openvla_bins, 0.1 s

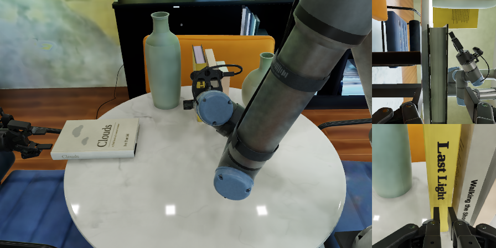R 55 -67 958, -3 -11 99, 100 -6 2, 12. L -437 48 948, 100 -2 -1, -3 -80 -60, 53. Camera 616, -3 -80 -60

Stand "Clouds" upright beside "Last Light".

128 129 118 128 128 129 117 136 128 128 128 128 128 157
